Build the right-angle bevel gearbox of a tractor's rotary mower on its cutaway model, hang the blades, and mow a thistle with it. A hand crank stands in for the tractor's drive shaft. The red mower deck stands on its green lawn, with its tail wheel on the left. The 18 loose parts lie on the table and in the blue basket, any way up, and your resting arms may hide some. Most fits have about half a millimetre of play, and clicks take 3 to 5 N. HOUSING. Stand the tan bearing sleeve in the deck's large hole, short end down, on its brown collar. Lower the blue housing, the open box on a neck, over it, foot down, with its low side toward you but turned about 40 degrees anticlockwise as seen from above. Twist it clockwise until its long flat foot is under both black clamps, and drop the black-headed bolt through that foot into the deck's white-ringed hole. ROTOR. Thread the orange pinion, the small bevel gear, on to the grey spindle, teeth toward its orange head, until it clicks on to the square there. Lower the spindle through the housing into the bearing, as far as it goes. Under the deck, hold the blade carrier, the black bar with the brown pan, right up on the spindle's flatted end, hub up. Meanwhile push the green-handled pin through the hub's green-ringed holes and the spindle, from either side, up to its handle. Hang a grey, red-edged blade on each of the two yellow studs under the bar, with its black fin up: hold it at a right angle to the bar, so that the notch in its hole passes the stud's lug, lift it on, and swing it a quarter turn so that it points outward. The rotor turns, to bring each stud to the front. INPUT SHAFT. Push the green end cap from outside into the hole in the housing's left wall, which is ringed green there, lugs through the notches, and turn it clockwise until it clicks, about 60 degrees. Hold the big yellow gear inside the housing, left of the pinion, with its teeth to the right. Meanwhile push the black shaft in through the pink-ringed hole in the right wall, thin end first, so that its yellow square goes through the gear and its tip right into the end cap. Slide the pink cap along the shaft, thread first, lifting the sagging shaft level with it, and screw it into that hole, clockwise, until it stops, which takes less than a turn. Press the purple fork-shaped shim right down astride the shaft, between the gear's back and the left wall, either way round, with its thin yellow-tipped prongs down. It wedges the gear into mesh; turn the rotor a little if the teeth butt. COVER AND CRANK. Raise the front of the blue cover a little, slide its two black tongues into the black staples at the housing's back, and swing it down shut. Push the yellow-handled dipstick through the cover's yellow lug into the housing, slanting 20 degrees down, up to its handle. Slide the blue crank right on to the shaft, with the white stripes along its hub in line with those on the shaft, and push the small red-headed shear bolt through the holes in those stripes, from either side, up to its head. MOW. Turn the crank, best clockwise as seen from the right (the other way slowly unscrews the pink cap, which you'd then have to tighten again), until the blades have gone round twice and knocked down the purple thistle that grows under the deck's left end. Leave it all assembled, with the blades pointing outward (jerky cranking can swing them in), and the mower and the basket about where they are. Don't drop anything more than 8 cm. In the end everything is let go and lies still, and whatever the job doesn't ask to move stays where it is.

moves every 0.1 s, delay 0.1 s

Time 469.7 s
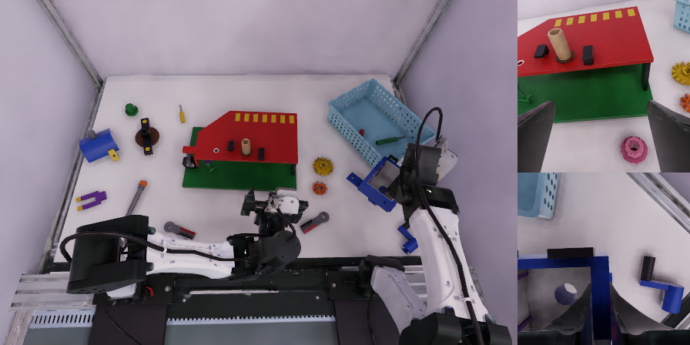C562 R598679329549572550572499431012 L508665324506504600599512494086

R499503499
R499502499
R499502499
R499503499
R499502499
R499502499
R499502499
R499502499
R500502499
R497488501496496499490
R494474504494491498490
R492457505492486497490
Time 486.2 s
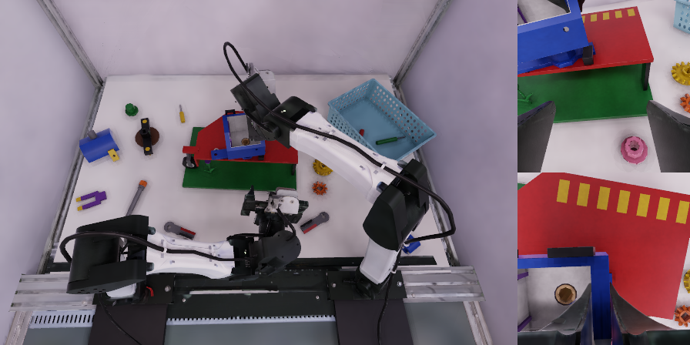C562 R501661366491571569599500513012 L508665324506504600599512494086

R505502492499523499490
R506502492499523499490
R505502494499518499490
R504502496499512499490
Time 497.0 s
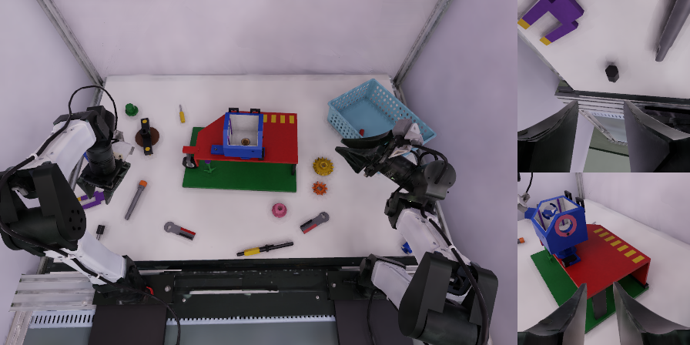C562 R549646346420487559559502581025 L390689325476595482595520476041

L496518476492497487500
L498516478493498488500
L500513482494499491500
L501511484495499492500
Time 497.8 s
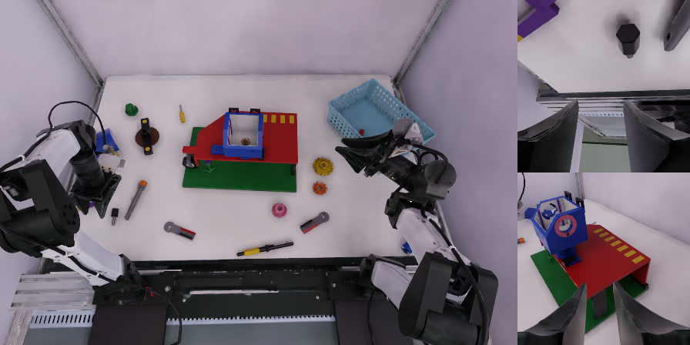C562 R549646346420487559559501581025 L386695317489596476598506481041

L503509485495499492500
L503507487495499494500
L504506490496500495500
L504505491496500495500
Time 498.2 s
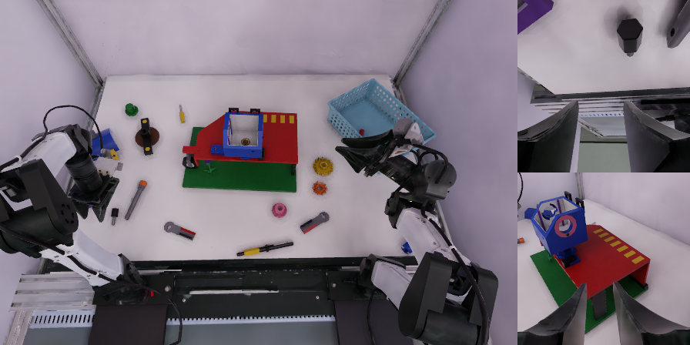C562 R549646346420487559559501581025 L386696315492596475598504482041

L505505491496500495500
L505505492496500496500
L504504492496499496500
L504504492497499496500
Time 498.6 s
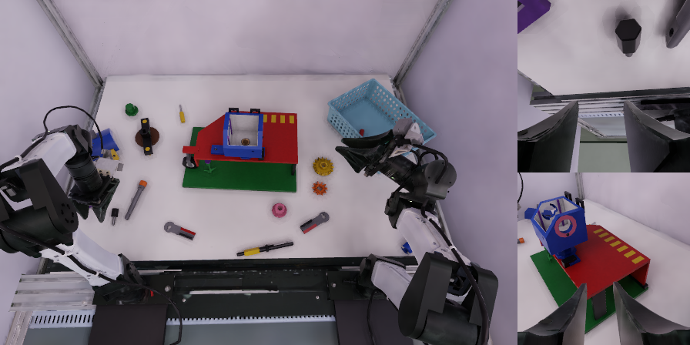C562 R549646346420487559559501581025 L386696315493596474598502482041

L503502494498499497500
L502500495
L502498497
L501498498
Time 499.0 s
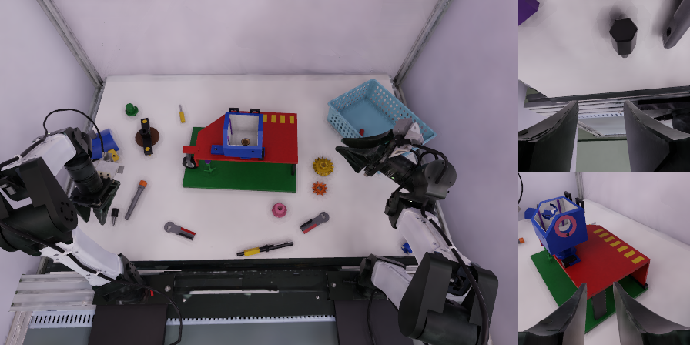C562 R549646346420487559559501581025 L387697314496596473598499483041

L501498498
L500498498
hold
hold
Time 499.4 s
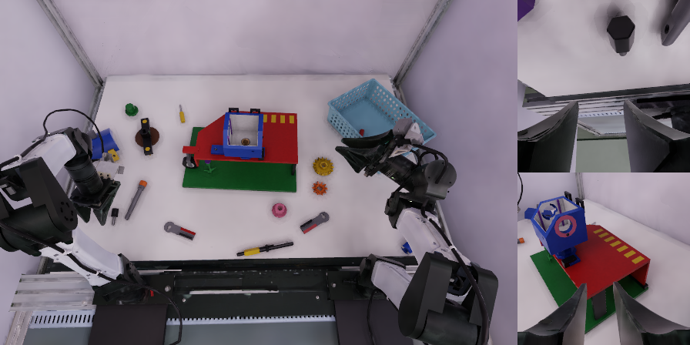C562 R549646346420487559559501581025 L387697313496596472598499483041

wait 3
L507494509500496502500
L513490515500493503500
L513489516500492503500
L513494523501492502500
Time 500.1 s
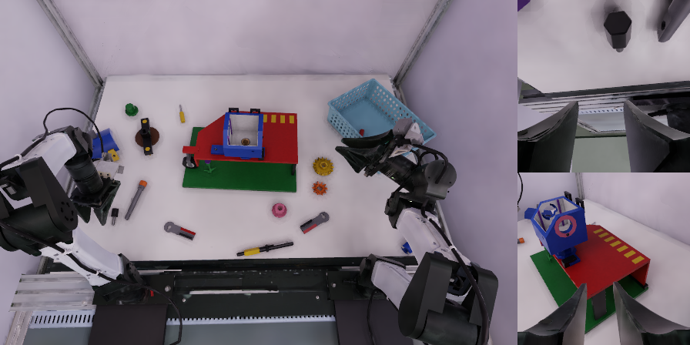C562 R549646346420487559559501581025 L389695315496596471599500486041

L512500522500493500500
L511503522500493500500
L511504522501494500500
L509502517501495500500
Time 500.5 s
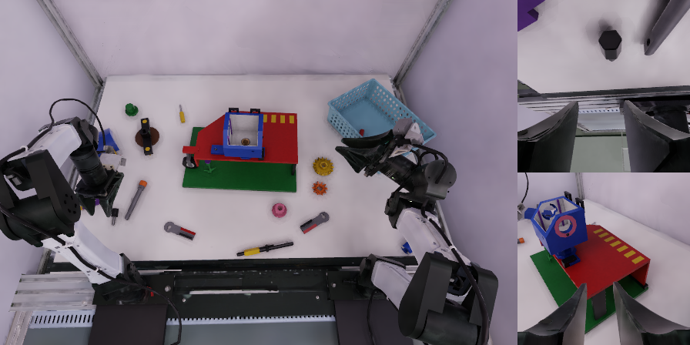C562 R549646346420487559559501581025 L391696319498595470600500491041

L507501516501496500500
L507502515501497500500
L507502516501497500500
L508503516501497500500
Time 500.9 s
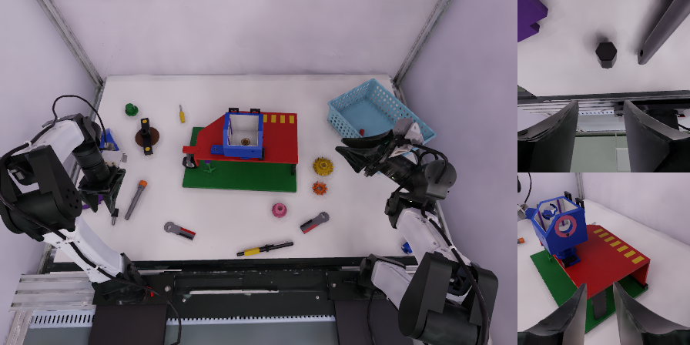C562 R549646346420487559559501581025 L392696322499595470600499494041

L507503517502497500500
L506502514
L505501512
L505501511
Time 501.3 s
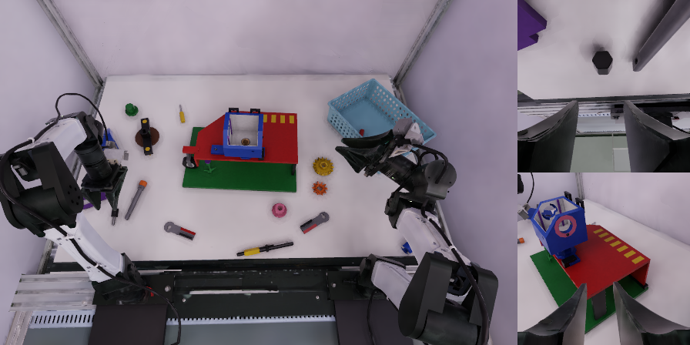C562 R549646346420487559559501581025 L393697323500595470600499496041

L504500511
L504501510
L503501510
L503501508
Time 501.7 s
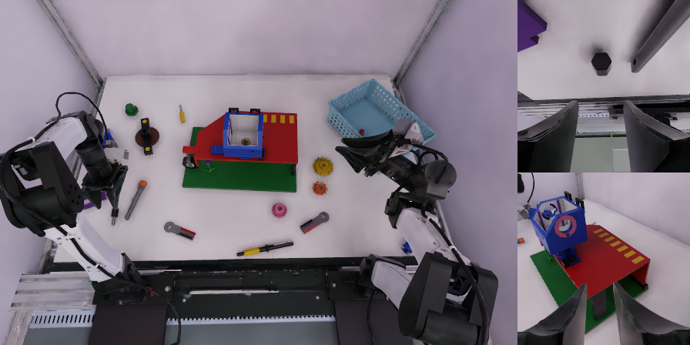C562 R549646346420487559559501581025 L393697325500596471600499496041

L502501505
L501500503
hold
hold
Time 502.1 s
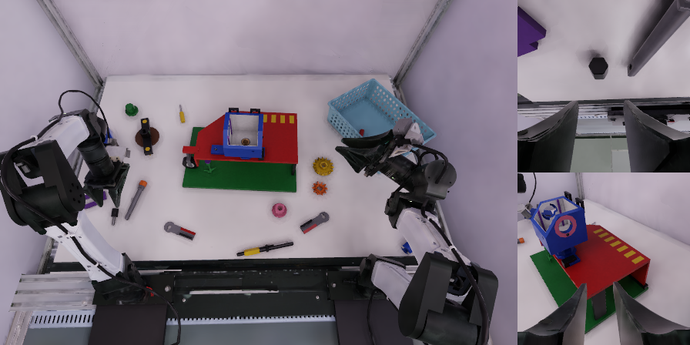C562 R549646346420487559559501581025 L394697326500596471600499497041

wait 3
L497510498500501499500
L496517496
L494522494499501498500
L496524492
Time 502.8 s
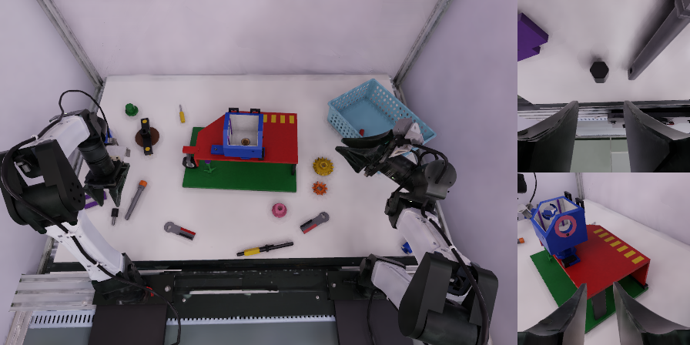C562 R549646346420487559559501581025 L394699326500596472600499497041

L497522492
L497519493499500499500
L497517494
L497515494
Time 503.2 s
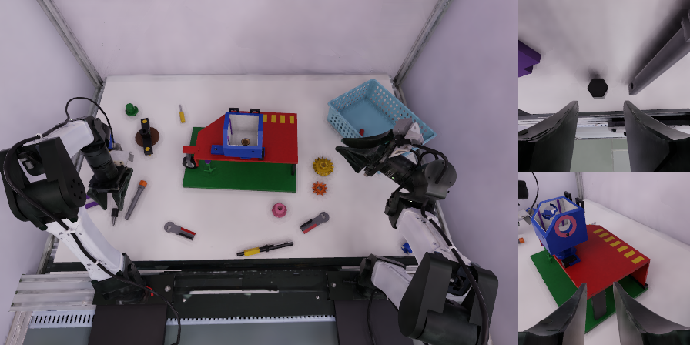C562 R549646346420487559559501581025 L394704326500596471600499496041

L497515493
L498514492499499499500
L498513492
L498511492
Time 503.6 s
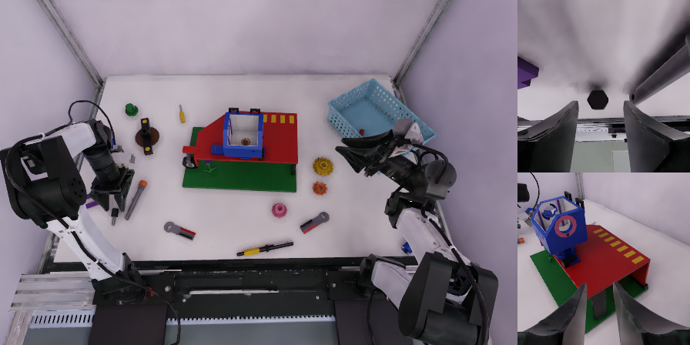C562 R549646346420487559559501581025 L394706326500596471600499496041

L498508492
L497506492
L497505492
L497505492
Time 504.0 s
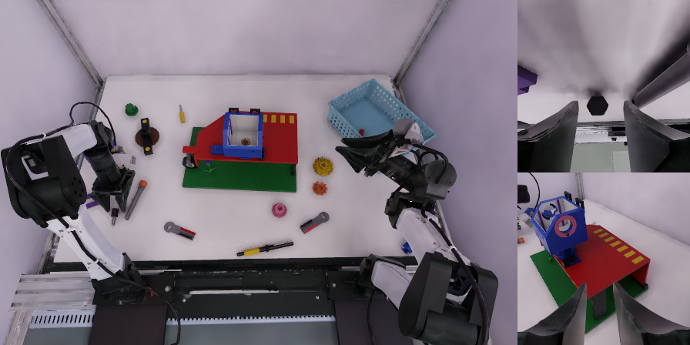C562 R549646346420487559559501581025 L394707326500596471600499496041

L498505492
L498504493
L499503496
L499501499
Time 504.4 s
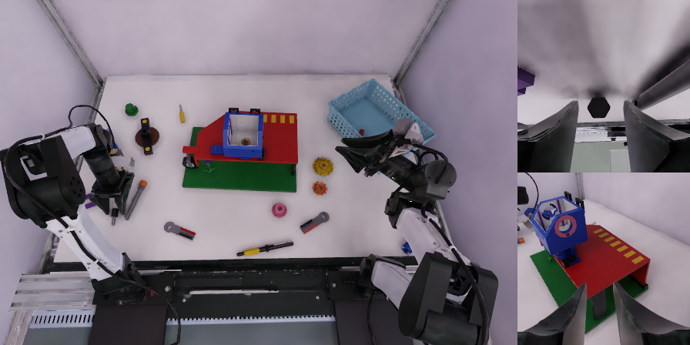C562 R549646346420487559559501581025 L393708324501595470600498497041

hold
hold
hold
L500500499500499500460
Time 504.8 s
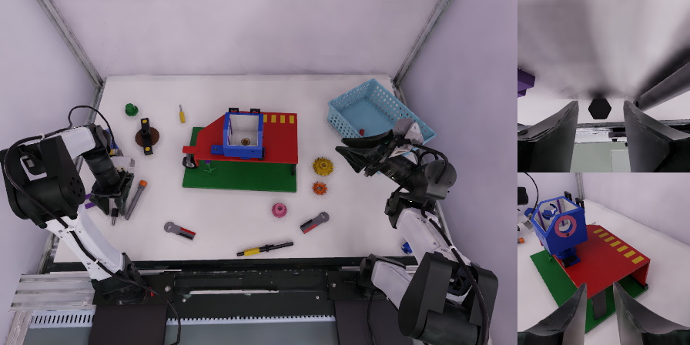C562 R549646346420487559559501581025 L393708324501595470600498497041

L500500499500499500460
L500500500500499500473
L500500500500500501482
L500500500500500501482
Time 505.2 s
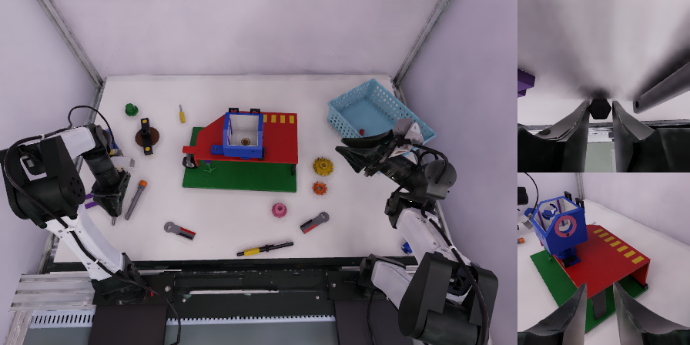C562 R549646346420487559559501581025 L393708324501595470600498497019

L500500499500499501482
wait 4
L500484502
L501468503501500500490
L512452513506502501490
L522437525512504502490
L530438534518506502490
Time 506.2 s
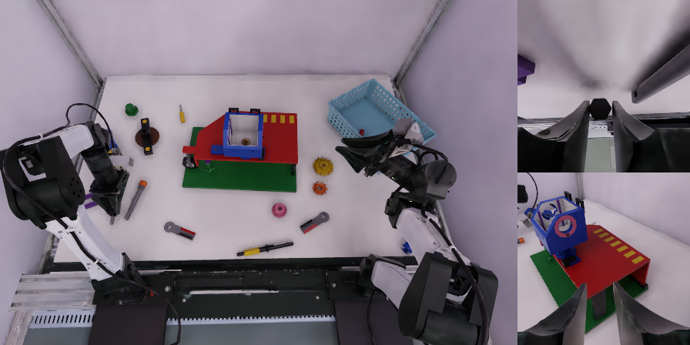C562 R549646346420487559559501581025 L394702325500596472600499497019

L537446536519508501490
L535461529516507500490
L539464526516508498490
L544461528519510497490
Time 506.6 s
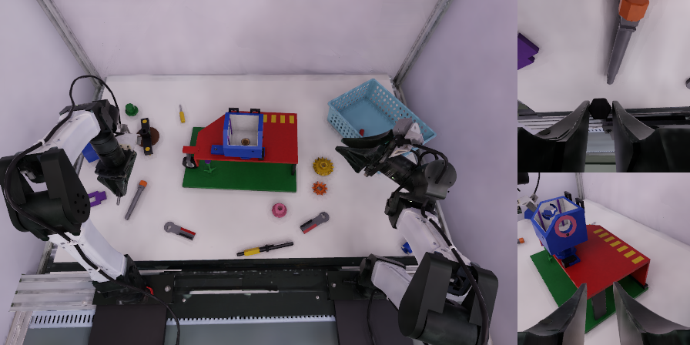C562 R549646346420487559559501581025 L404692335496599487599502488019

L553453531524512496490
L558447534527513494490
L555451532527511493490
L551456530526509492490
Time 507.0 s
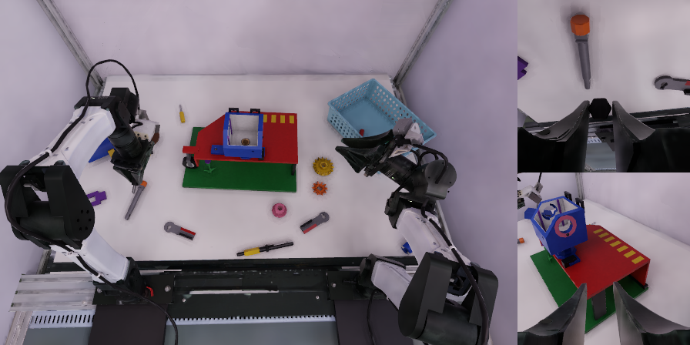C562 R549646346420487559559501581025 L419681341498600505597503474019

L543464526523507493490
L544465527524507492490
L546464529526507491490
L542466528525506491490
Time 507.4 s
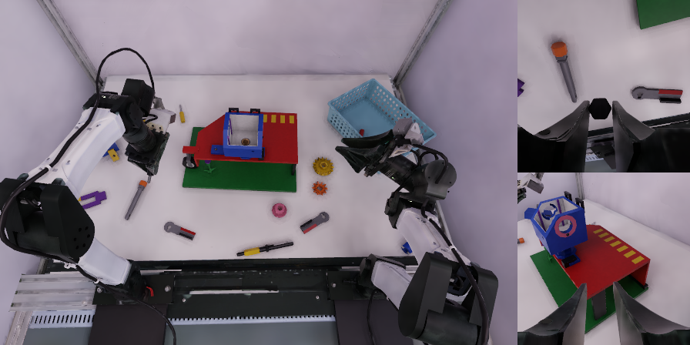C562 R549646346420487559559501581025 L430676345503598519595503467019

L545467529526506489490
L546469529527506488490
L540474525524505489490
L544474526525505488490
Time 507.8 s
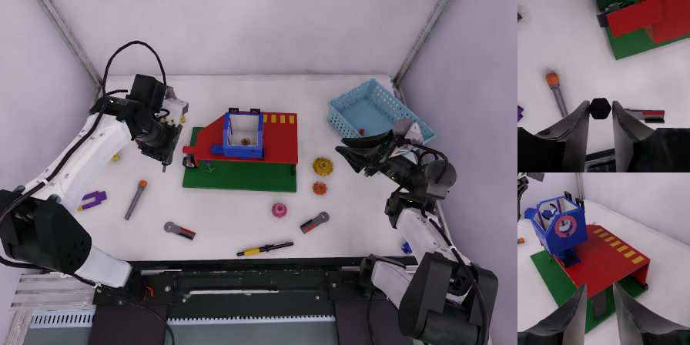C562 R549646346420487559559501581025 L441672350511593536593504462019

L546472530528505487490
L539474527524504488490
L542471528527504487490
L544468530529503485490
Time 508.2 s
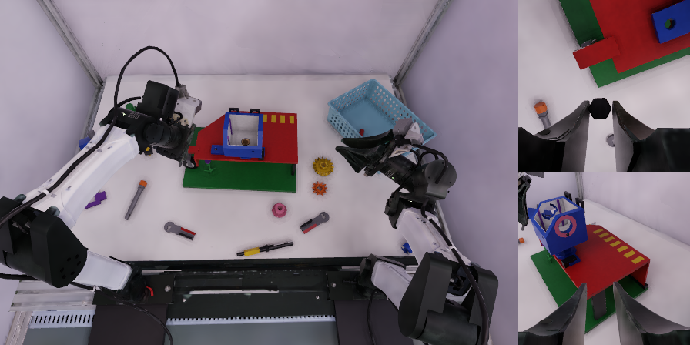C562 R549646346420487559559501581025 L450671354518586548591503459019

L549465528531504483490
L549461526531504482490
L542458526529503483490
L536461523527502484490
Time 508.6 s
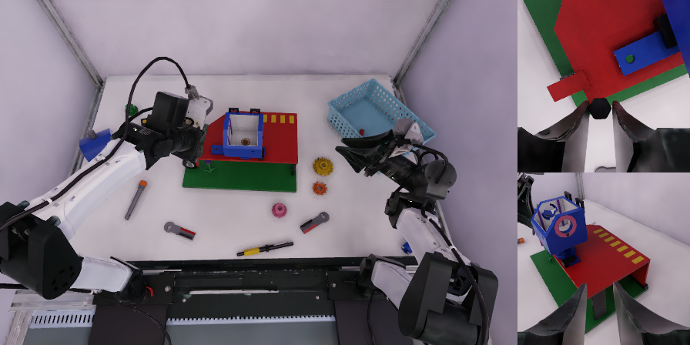C562 R549646346420487559559501581025 L461671357529574561589501455019

L532465520525502485490
L529469516522502486490
L526468515520501487490
L520470514517500489490
